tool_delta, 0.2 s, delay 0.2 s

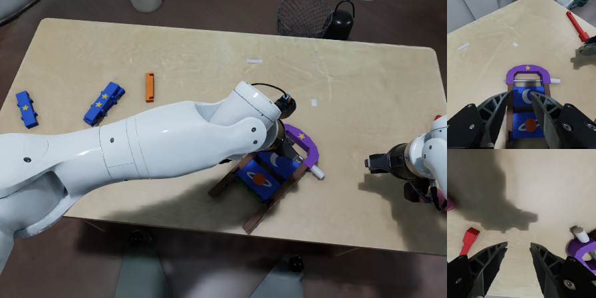R 363 684 272, 0 96 27, -100 1 -3, 39. L 115 637 316, 36 87 34, 70 -1 -71, 34. Camera 745, 0 91 41, 100 0 0

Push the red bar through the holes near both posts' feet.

R494411499516503553501 L502497498502500502501
